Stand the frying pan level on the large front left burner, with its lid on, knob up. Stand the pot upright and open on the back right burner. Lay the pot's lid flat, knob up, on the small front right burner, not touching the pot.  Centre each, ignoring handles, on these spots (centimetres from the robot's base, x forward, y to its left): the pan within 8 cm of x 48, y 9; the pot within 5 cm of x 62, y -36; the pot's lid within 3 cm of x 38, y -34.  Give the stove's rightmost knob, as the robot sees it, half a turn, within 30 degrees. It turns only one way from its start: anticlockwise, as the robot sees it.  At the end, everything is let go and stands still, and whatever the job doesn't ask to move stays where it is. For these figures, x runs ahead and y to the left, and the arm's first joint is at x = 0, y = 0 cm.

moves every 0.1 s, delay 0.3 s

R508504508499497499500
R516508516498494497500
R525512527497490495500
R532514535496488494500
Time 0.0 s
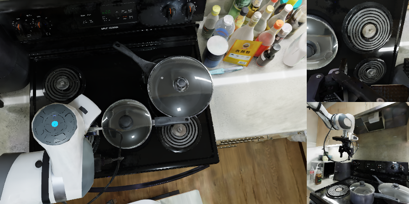C574 R434690280478597508403479487088e475616158

R535515540495487493500
R528512532495489494500
R528512532495489493500
R530511532495487493500
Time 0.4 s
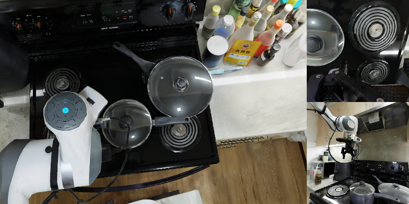C574 R441694287481598505404482479088e474614165

R534511534494486492500
R529508528495489494500
R530510529494489494500
R531511531494488493500
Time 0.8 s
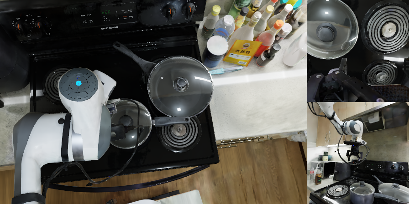C574 R449699296486599500406487469088e471613177

R535512534494486492500
R529509528495489493500
R530510530494488494500
R531510531494488493500
